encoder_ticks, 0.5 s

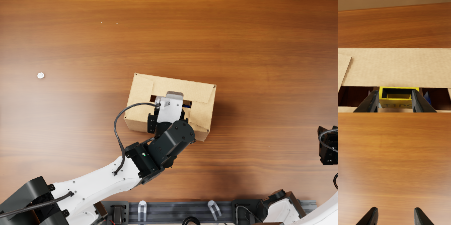R joints -63 52 44 -53 -44 -52, 199 -374 191, 77 2 -64, 2 -100 -1, 35. L joints -55 78 35 8 -41 -24, 290 26 149, 88 -13 -45, -15 -99 -1, 33. Camera 29 37 896, 30 -1 -95, -1 -100 0
1334,2639,2546,1441,1551,1453,35,1427,2937,2444,2144,1578,1772,33

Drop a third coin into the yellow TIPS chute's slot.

1334,2639,2546,1441,1551,1453,36,1415,2868,2505,2035,1573,1763,32
